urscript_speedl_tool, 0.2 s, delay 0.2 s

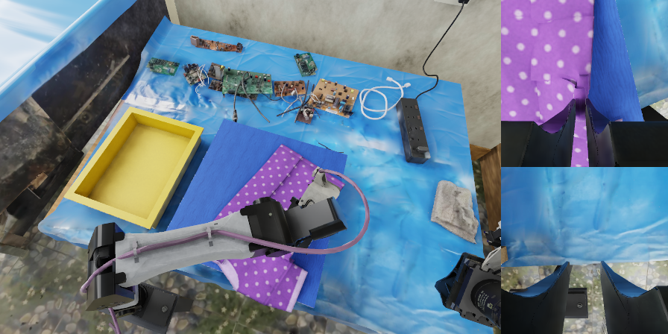R 382 553 36, 17 83 54, 95 1 -31, 30. L 120 629 160, 41 83 38, 78 -10 -61, 10. Camera 814, 0 88 47, 100 0 0

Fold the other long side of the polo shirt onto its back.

speedl(in_tool([0.000, 0.000, 0.000, 0.00, 0.00, 0.00]), a=5) # right
rq_move(167) # right
speedl(in_tool([0.059, -0.084, -0.088, -0.41, -0.01, -0.31]), a=5) # left
rq_move(255) # left
